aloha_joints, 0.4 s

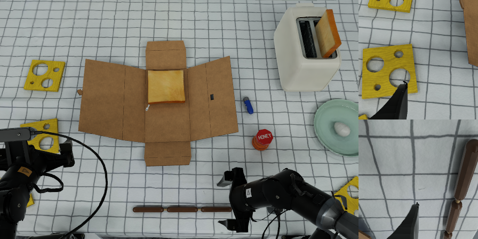R joints 44 69 -30 26 41 118, 110 -101 68, 0 41 -91, -100 -1 0, 83. L joints 8 39 -33 -3 42 2, 217 315 192, 71 6 -70, 9 -100 1, 100. Camera -2 7 857, 39 1 -92, 1 -100 0
[0.132, 0.682, -0.581, -0.056, 0.732, 0.034, 1.00, 0.774, 1.200, -0.519, 0.457, 0.716, 2.052, 0.84]

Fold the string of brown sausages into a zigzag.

[0.132, 0.682, -0.581, -0.056, 0.732, 0.034, 1.00, 0.804, 1.231, -0.498, 0.449, 0.691, 2.072, 0.44]
